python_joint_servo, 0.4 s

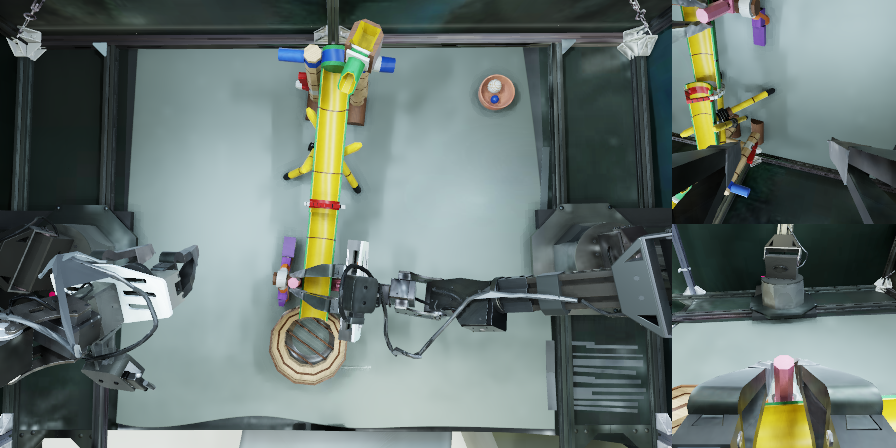R joints 10 13 36 27 -38 -18, -37 58 143, 10 96 -24, 99 -10 -1, 15. L joints -21 -27 20 25 88 69, 11 207 284, 35 -28 -89, 3 96 -29, 61. Camera 3 -2 854, 7 0 -100, 0 -100 0
right.servo_j([0.166, 0.218, 0.633, 0.470, -0.670, -0.311])
right.gripper.move(0.015)
left.servo_j([-0.358, -0.471, 0.347, 0.436, 1.539, 1.198])
left.gripper.move(0.061)

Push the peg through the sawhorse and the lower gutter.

right.servo_j([0.168, 0.252, 0.641, 0.455, -0.709, -0.290])
right.gripper.move(0.000)
